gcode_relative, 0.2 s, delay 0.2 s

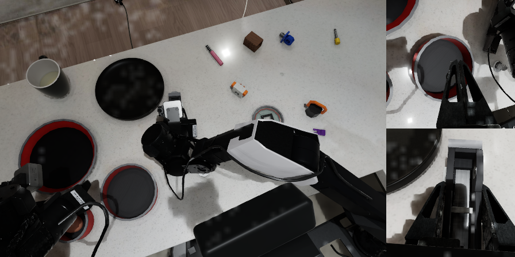R 458 -17 30, 82 -29 -49, -33 -94 0, 34. L 334 226 163, 52 -41 -75, -4 -89 46, 0. Camera 186 51 718, 29 -13 -95, -41 -91 0

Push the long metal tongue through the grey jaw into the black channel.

T1 G91 G1 X0.1 Y-1.3 Z-2.4 A-0.1 B0.1 C-0.1 S55.8
T2 G91 G1 X-0.3 Y0.2 Z-0.3 A-0.1 B0.1 C-0.2 S0.0
